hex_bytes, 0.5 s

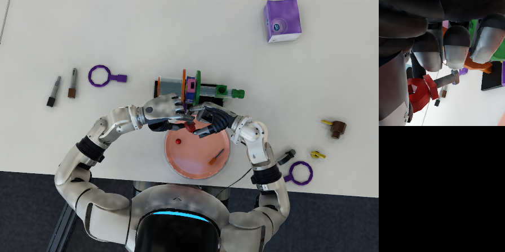R 6 750 94, -82 28 -49, 49 -11 -87, 32, tips -13 -75 125, -13 -119 124, -1 -82 78, 13 -84 74, 29 -88 66. L -6 741 93, 69 55 -47, 72 -51 47, 8, tips 23 80 129, 20 101 128, 20 80 83, 32 82 74, 44 86 63. Camera 899, 0 99 12, 100 0 0

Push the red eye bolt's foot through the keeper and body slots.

8087FA7F68008008007B87EB83980C7F17C48078008008008008008008008008007FD7F580C8087FC7FEFFF800800800800800800800800800800800800800800800
